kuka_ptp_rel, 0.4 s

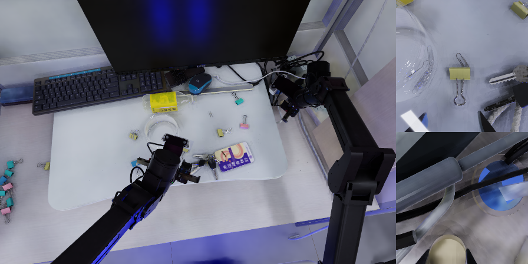R joints -10 142 124 -51 -13 -54, 560 -370 26, 36 16 -92, 70 -70 15, 29. L joints -40 100 70 -18 -9 -9, 379 33 111, 60 -29 -75, -44 -90 -1, 43. Camera 151 -3 814, 40 -5 -92, -13 -99 0

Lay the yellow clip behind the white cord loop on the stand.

R: PTP_REL {A1 -1.14, A2 -10.26, A3 -17.91, A4 8.52, A5 -4.09, A6 -10.13}
R: GRIP(22.3)
L: PTP_REL {A1 -0.72, A2 1.17, A3 0.65, A4 0.78, A5 -0.84, A6 -0.44}
L: GRIP(43.6)
